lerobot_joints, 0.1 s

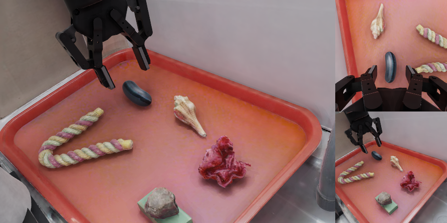R joints -14 -2 30 -170 -37 158 102, 275 66 62, -2 -25 -97, -100 9 0, 52. Camera 72 -393 362, 38 68 -62, 76 -61 -21
{"j1.pos": -14.2, "j2.pos": -2.1, "j3.pos": 30.2, "j4.pos": -169.6, "j5.pos": -37.1, "j6.pos": 158.3, "j7.pos": 101.8, "grip.pos": 61}

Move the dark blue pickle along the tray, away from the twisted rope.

{"j1.pos": -14.7, "j2.pos": -0.9, "j3.pos": 30.4, "j4.pos": -168.8, "j5.pos": -37.5, "j6.pos": 158.3, "j7.pos": 102.2, "grip.pos": 61}
